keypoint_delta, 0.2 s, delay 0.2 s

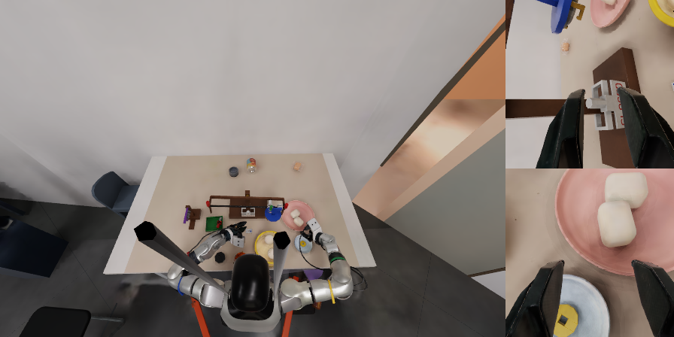R 277 999 383, -39 70 60, 85 0 53, 52. L -39 921 371, 73 37 57, -8 88 -46, 25. Camera 1077, 0 78 63, 100 0 0

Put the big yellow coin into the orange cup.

R521523458481490485461490497 L500500500499504498500496503
